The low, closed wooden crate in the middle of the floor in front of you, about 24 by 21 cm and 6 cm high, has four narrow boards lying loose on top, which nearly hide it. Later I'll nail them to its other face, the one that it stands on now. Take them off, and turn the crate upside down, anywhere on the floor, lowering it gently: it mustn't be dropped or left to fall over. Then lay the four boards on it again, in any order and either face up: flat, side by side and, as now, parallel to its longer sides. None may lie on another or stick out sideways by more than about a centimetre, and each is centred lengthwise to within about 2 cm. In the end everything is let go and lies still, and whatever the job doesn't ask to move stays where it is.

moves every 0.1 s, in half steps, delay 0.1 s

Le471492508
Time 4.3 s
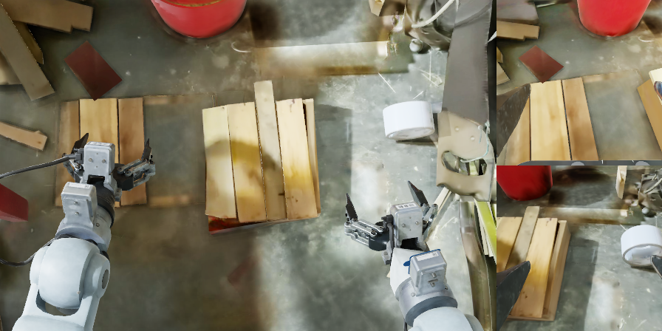C578 R554779294483558580598500521102e589703156 L449784321505562578600502492101e422722175

Le445484516
Le434480521
L504500500e436478525
Le436476529
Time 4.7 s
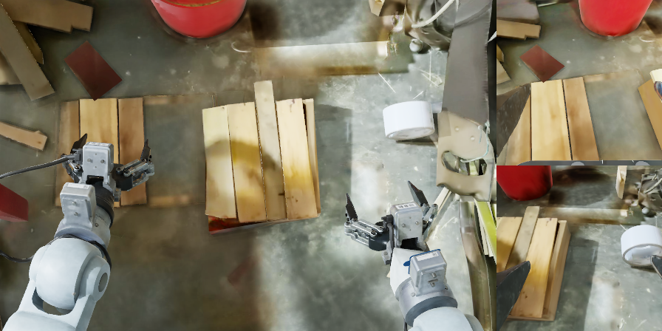C578 R554779294483558580598500521102e589703156 L449784321505562578600501493101e413719178

Le437474531
Le431470537
Le427464543
L496504498e424460548
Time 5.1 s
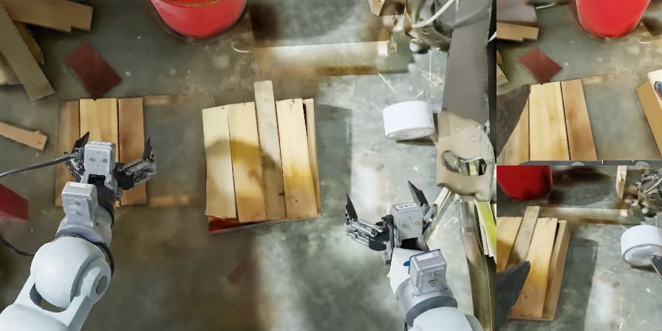C578 R554779294483558580598500521102e589703156 L450783322506561579600501492101e402714184

L494504496e424458552
L492506495e428454557
L492506493e431454559
L490506495e435452563
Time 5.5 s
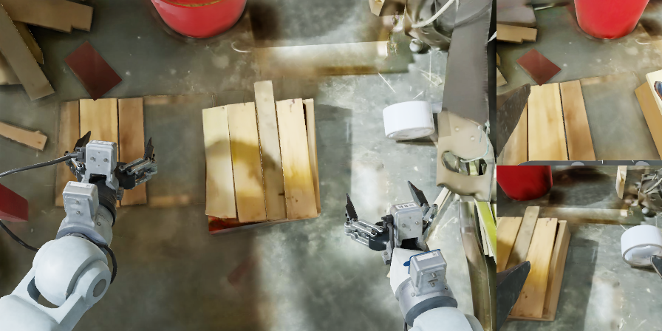C578 R554779294483558580598500521102e589703156 L450783322506561579600501491101e392708192

L490506495e437450565
L488504495e441448570
L486506493e445446570
L486506495e450446573
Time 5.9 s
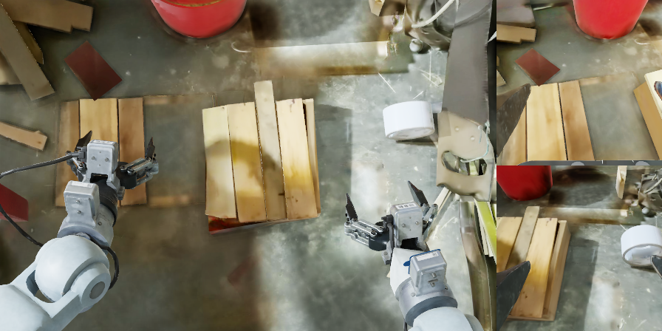C578 R554779294483558580598500521102e589703156 L451783322506561579600501491101e385702201

L486506495e454446575
L482504495e458444577
L482504495e464444578
L482504495e468444578
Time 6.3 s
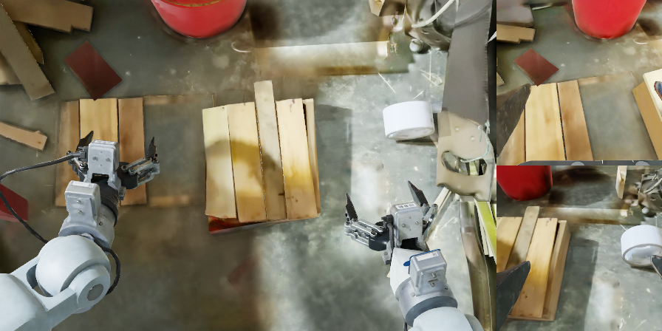C578 R554779294483558580598500521102e589703156 L451783322507561579600501491101e379695213

L482504495e474444580
L478504494e478440583
L478504496e481438589
L480504497e485434599
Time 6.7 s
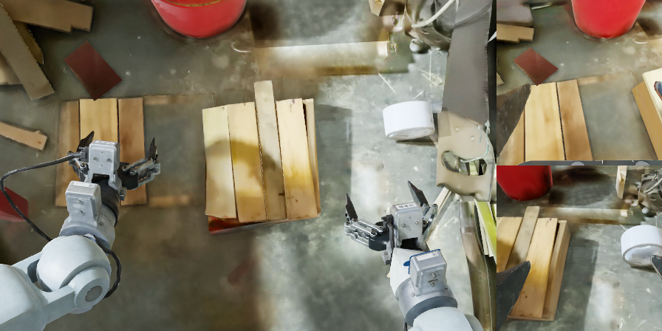C578 R554779294483558580598500521102e589703156 L452783322507561579600501491101e376689224

L480502497e490432606
L474504496e494424614
L466504495498496504500e499418620
L462504495498494506500e504412629
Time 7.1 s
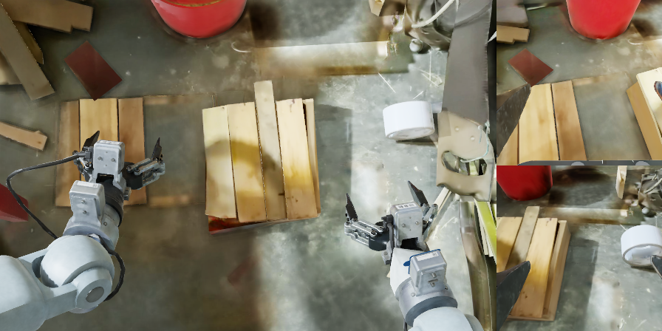C578 R554779294483558580598500521102e589703156 L455783322509561579599499489101e376685234

L456504497500494506500e512408635
L450504496499494508500e518402642
L442504496499492508500e525398646
L434504497499492510500e533392649
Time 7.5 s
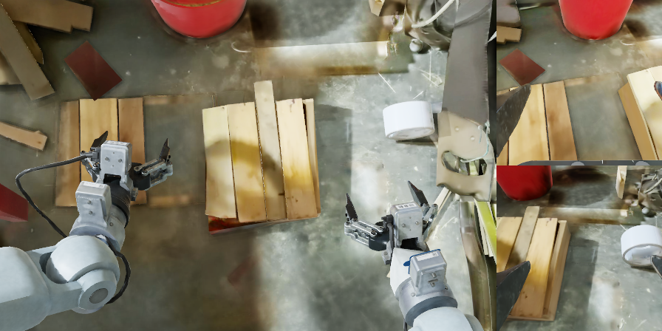C578 R554779294483558580598500521102e589703156 L459783321511561578599497488101e377682243

L426502498499492512500e541388651
L418502502499490512500e549386652
L410500503499490514500e557384653
L401498505499490516500e565382649
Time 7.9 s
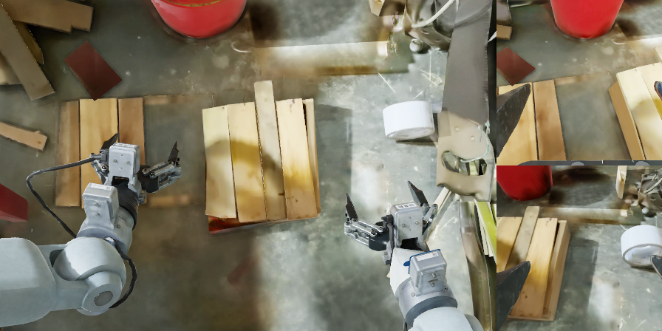C578 R554779294483558580598500521102e589703156 L462784320514561578599494487101e381677255

L395496508501488516500e566388637
L389494512501488518500e554400608
L387492514503488518500e538412579
L389490516503488518500
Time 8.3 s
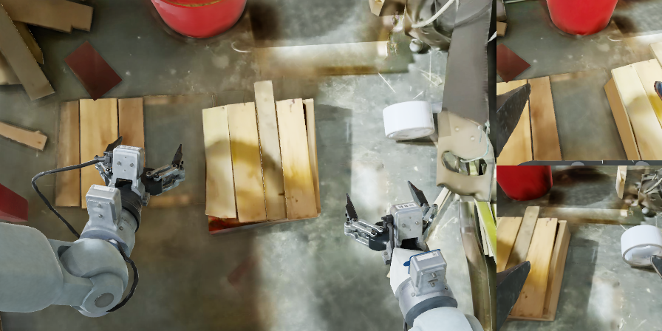C578 R554779294483558580598500521102e589703156 L462784320514562577599495486101e387670268

L397492514503488516500
L407494509501486512500e501460512
L411496507501486512500e501462510
L413494512501486512500
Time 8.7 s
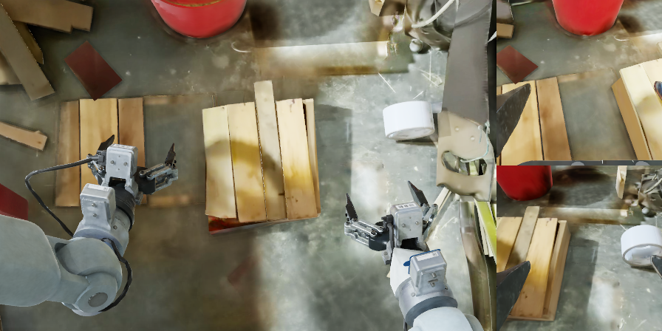C578 R554779294483558580598500521102e589703156 L460785320513562577599497486101e389667272

L413492512501486510500
L413492510501488510500
L436498503501492510500
L456504497499494508500
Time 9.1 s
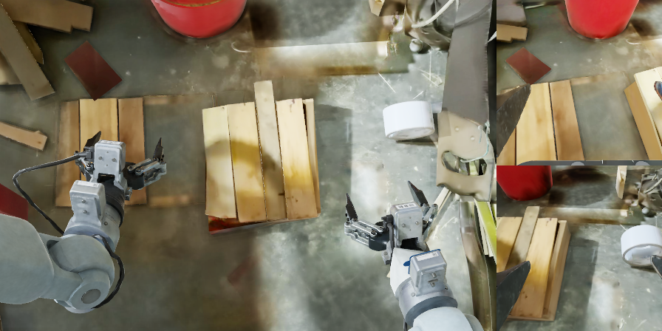C578 R554779294483558580598500521102e589703156 L452783321507562578600500491101e389664272

L476502498
L486500501
L492500499
L494500500
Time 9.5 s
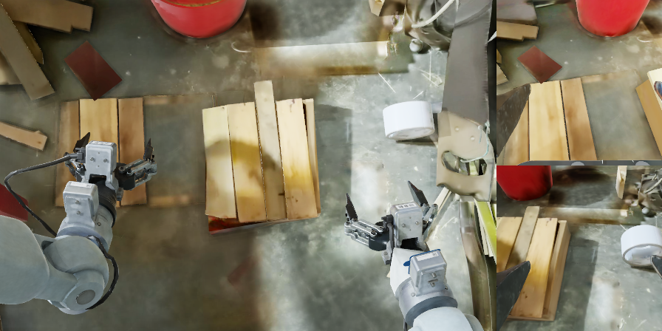C578 R554779294483558580598500521102e589703156 L450784321505562578600502492101e389663272

L496500500
hold
hold
hold
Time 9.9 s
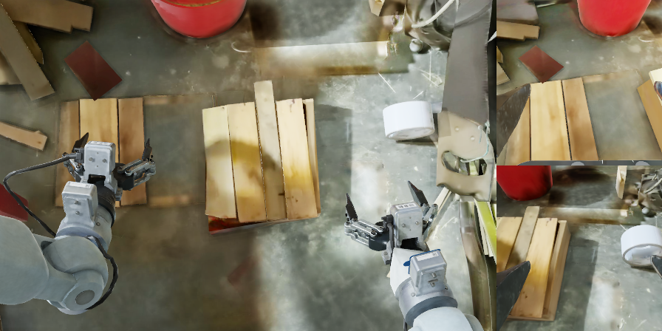C578 R554779294483558580598500521102e589704157 L449784321505562578600502492101e389663273

hold
R487508515496500500460 L517508489496498500477
R472514532490502499460 L534516478490498499477
R458514549488502499464 L559522466486498497483e504540496
R452516557488502499484e493570570 L561524462486496499495e505552490
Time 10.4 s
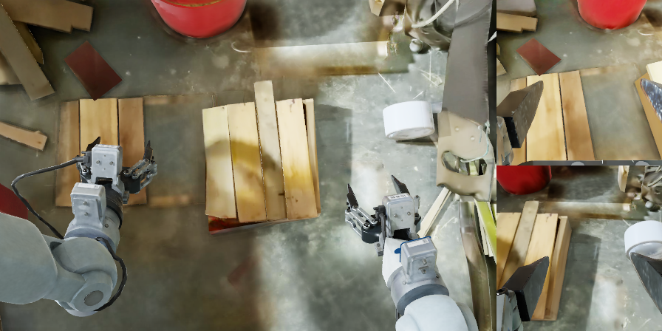C578 R550782298484563576598500520062e587710162 L454786318503566575600502494079e391666274

R454516555490502499494e498564574 L559524462486496497500
R452516553488500497500 L563524465486496497500
R452520555486502497500 L563524465486496499500e522552502
R449516560488502499500e477560589 L567526461484496499500e520558496
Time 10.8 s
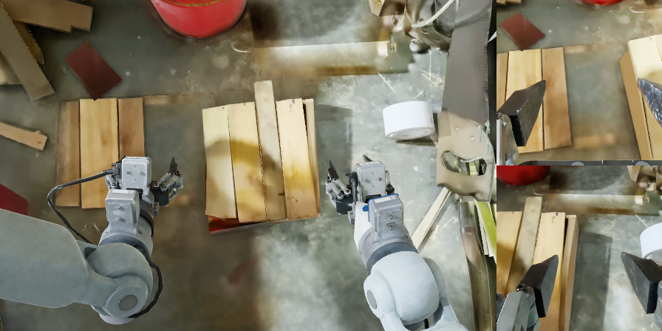C578 R542786308487571569598500518057e586722178 L465791310500573568600502498079e395675275

R450518558488502499500e568542637 L563526461484494497500
R452520559486502497500 L567524463486496497500
R454520559486498493500 L561526466486496499500
R448518558488498497500e529514651 L561526464484496499500e538550505
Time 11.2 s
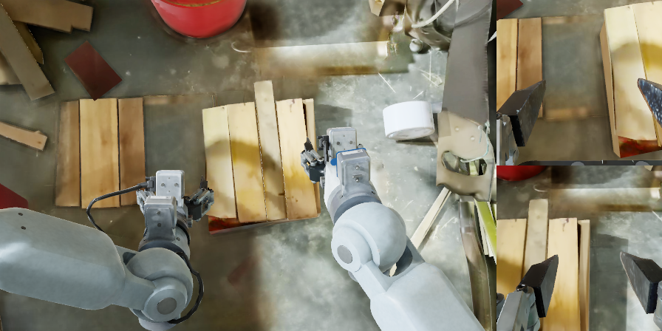C578 R532790319489578561599502515057e592730203 L476797302498581559600501502079e402685276

R454520559488500495500 L561526466486496499500e538552499
R455520559488500495500 L561526464486494499500
R452524557486500497500e481502621 L561530464486494499500
R458526557486502495500e477496617 L559530466486496499500
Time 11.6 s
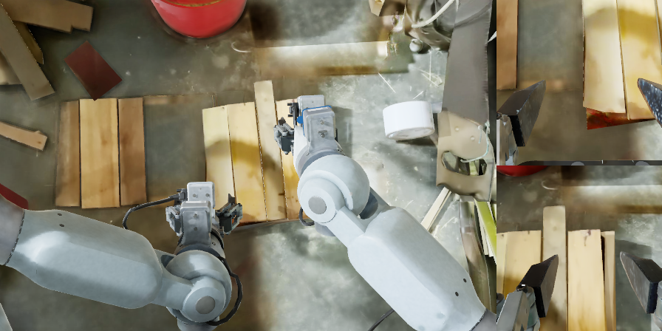C578 R522795329491585553599502514057e591732227 L488802294496586550600502506079e410693278

R459526559488502495500 L555532468486496501500
R473516536494500498500 L535520483492496499500
R482520525494500498500e492488556 L529520486494498500500
R480528523492500497500e495482564 L525526484492498499500
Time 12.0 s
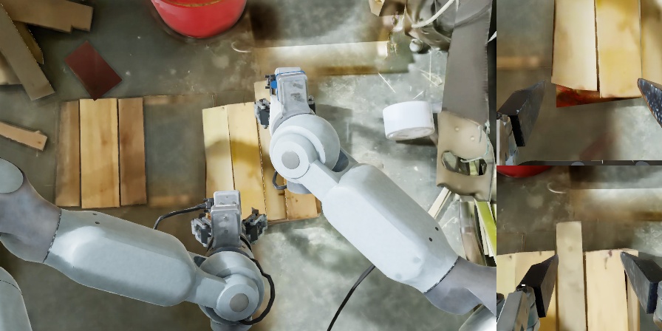C578 R515799337493588546599501513057e586731244 L496808289494590543600503508079e419700279

R484522533494500498500 L533524482492498499500
R486518525494502498500 L525520488
R487518517494502498500e493484546 L521516490496498500500
R491512509e509478545 L513510493
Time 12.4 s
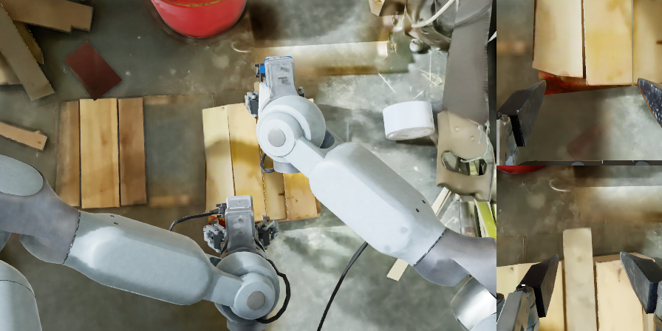C578 R511803341494590543599501512057e584729253 L500811286493592539599503510079e423703278

R501508514 L512508495
R497510510498500498500 L513510493498500500500
R491510507e503482534 L513512493
R491510507496500500500e509474543 L512510495496500500500
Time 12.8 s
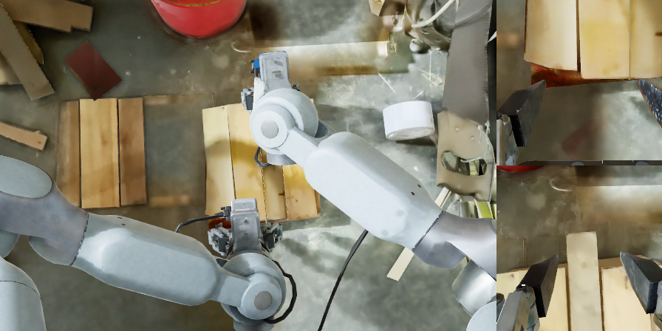C578 R510804342494591541599501511057e584726259 L502813285493592538599504510079e424704278

R501510514 L513510493
R501508512 L510508497
R498504504e505488518 L508506497
R498500500e507488517 L506502498
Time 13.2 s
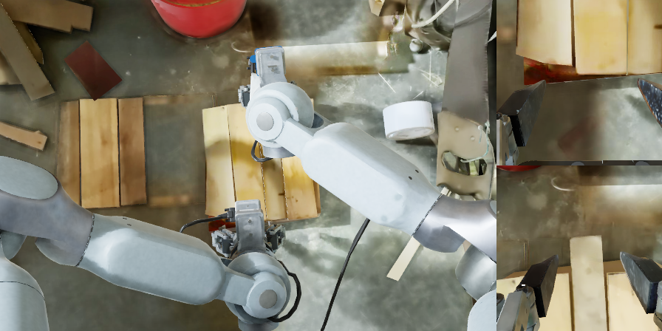C578 R509806344494591540599501511057e585723263 L503814284493593537599504510079e425705278

R504498502 L506500498
R500500500 L506500498
L504500498
L504500500
L504500500
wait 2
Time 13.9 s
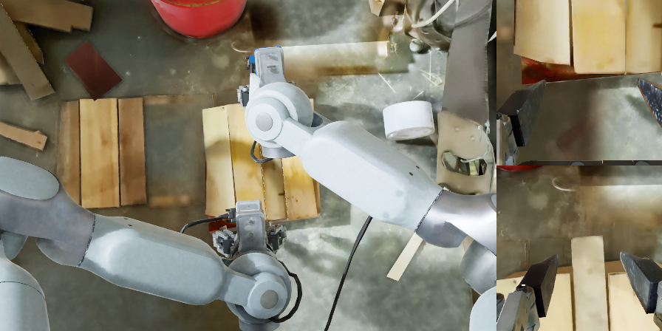C578 R510806344495591541599500512057e585722264 L503814284493593537599503510079e427704279

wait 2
Le513482519
Le527466538
L498498506e537456547
L496498504e541452547
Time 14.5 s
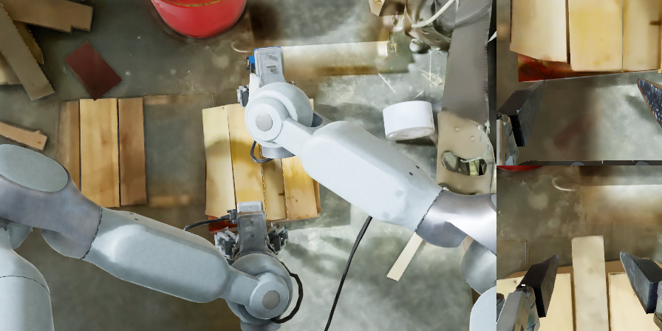C578 R510806344495591541599500512057e585722264 L504815284494593537599503510079e430701283

L496498504e533460537
L494498504
L494500500
hold
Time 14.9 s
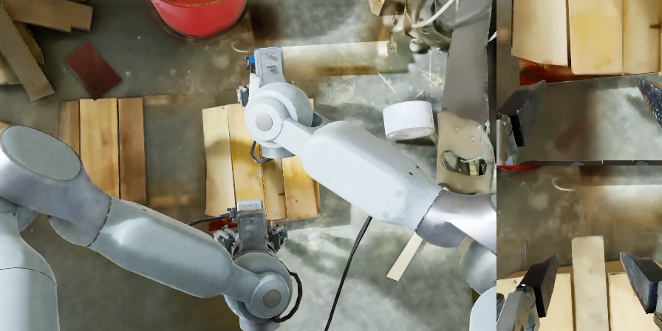C578 R510806344495591541599500512057e585722264 L503814284493593537599503509079e433698286

hold
hold
hold
hold
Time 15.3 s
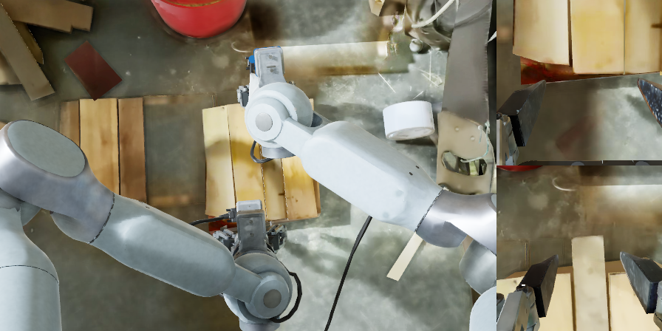C578 R510806344495591541599500512057e585722264 L503814284493593537599503510079e434697287

hold
hold
hold
R500514504
R500528506500498500500
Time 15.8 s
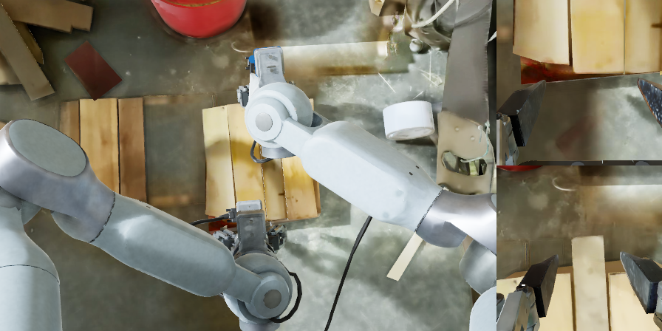C578 R509806344495591541599501512057e585722265 L503814284493593537599503510079e433697287

R502536504e502484522 Le476522478
R504534502e504482526 Le472528474
R508522505 L496504494
R508516503
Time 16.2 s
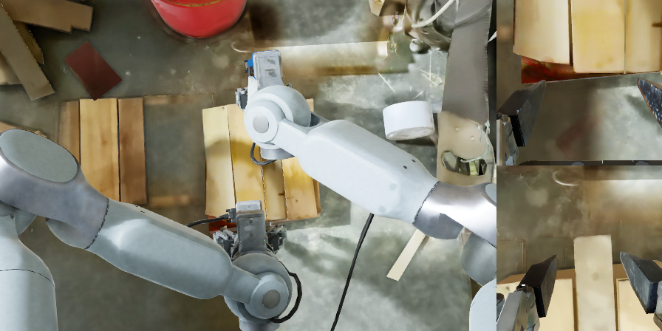C578 R509813345494591541599501512057e585720268 L503814284493593537599503510079e431699284

R502508500500498500463
R500502500500498500463e507484519 L498500504e476522476
R500500500500500500474e506482523 L496500502e474526472
R506498506500500498489 L496502496
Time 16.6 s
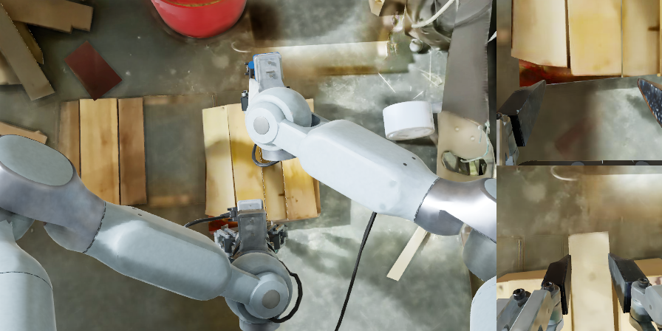C578 R509814345494591540599501513032e585719270 L503814284493593537599503510079e430701283

R503496514500500498489
R500494524500500500489
R494490548 L502512506500498500500
R495488566e474470546 L497528508e488526475
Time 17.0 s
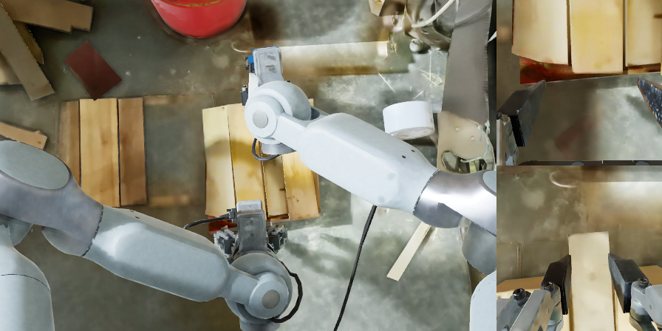C578 R509813349494591540599501513032e583716273 L504815284494593537599503510079e429703281

R497486568e472466550 L496534506e490528473
R501488564 L494534504498496500500
R501494540 L496524504
R502498524 L496516504
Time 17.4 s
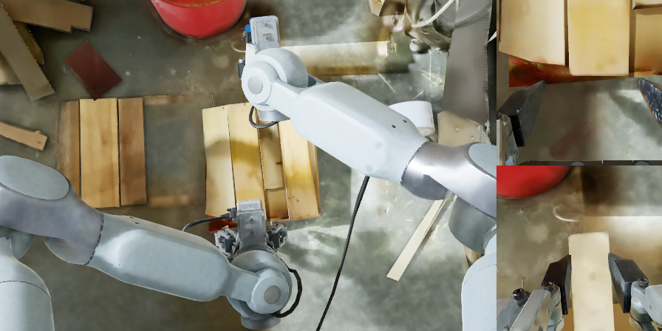C578 R508811361494591540599501513032e579712280 L503821286493593536599503512079e428706278

R501500510 L498508506
R500500504e503478520 L499502512
Re504476522 L498498528e486500493
R506496506 L495496542e486496497
